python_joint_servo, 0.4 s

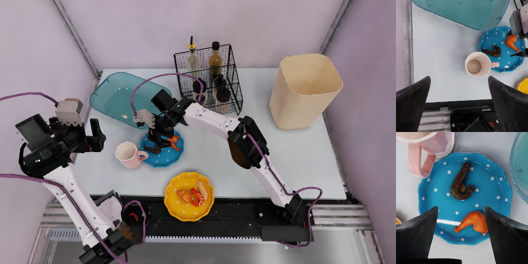R joints 53 134 119 -43 -27 -33, 281 175 94, -8 66 -75, 100 8 -4, 69. L joints 38 47 72 -70 33 28, 186 354 290, 81 -7 -58, -8 -100 1, 86. Camera -198 -23 943, 52 4 -86, 1 -100 -4
right.servo_j([0.931, 2.341, 2.079, -0.756, -0.474, -0.583])
right.gripper.move(0.069)
left.servo_j([0.661, 0.822, 1.253, -1.224, 0.570, 0.482])
left.gripper.move(0.086)

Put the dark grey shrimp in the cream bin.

right.servo_j([0.957, 2.386, 2.114, -0.715, -0.526, -0.621])
